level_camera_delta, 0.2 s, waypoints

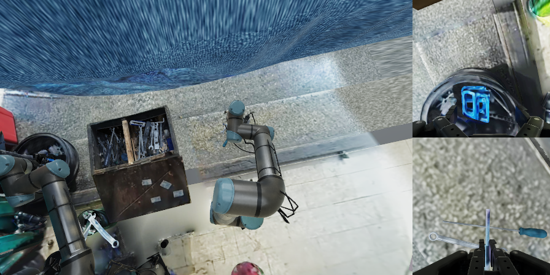R 142 1281 384, 0 100 0, -40 0 -92, 10. L -801 1079 101, -20 98 2, -12 0 -99, 87. Camera 1347, -1 97 24, 100 1 0

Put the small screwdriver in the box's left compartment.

R468406491500522500491 L500500500499501500501
